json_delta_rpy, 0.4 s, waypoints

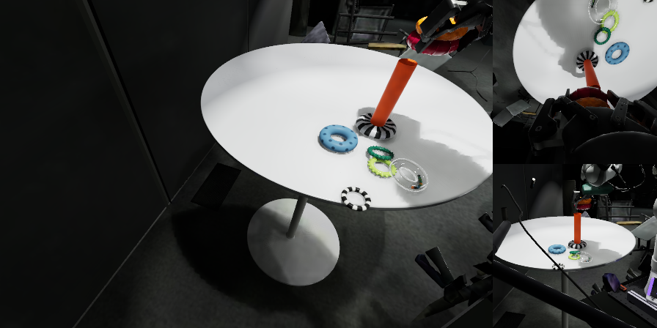R 562 -38 230, 40 -13 -91, 30 95 0, 87. Camera 265 536 423, 62 -29 -73, -42 -91 1

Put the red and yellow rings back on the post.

{"arm": {"position": {"x": 8.0, "y": 18.6, "z": -5.0}, "rotation": {"roll": -0.2, "pitch": -0.1, "yaw": 0.0}, "grip": 0.82}}
